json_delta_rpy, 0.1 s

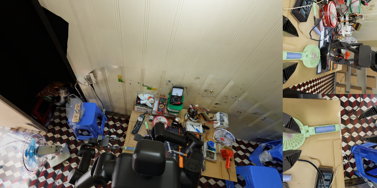R 262 46 120, 10 37 -92, 99 -15 4, 33. L 255 229 93, 9 -97 -21, -100 -9 0, 50. Camera -89 41 1435, 54 3 -84, 10 -99 3

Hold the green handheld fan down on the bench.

{"right": {"position": {"x": -2.3, "y": 9.1, "z": -3.8}, "rotation": {"roll": -0.8, "pitch": 0.5, "yaw": 1.4}, "grip": 0.34}, "left": {"position": {"x": -3.7, "y": -0.4, "z": -4.7}, "rotation": {"roll": 0.1, "pitch": -0.2, "yaw": -1.2}}}
